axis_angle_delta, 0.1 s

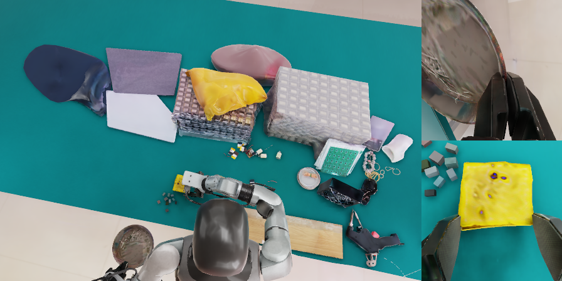R 231 126 35, 8 65 -76, 99 -13 -2, 58. L -74 319 11, 40 -9 -91, -88 24 -41, 2. Camera 32 39 1017, 37 2 -93, 9 -100 1

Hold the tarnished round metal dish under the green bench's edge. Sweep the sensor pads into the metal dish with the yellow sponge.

right position: 0.7 0.6 0.1; rotation: -0.05 -0.52 0.85 1.9; gripper: 4.7
left position: -1.8 -2.7 -4.1; rotation: -0.20 0.74 -0.64 3.1; gripper: 0.0
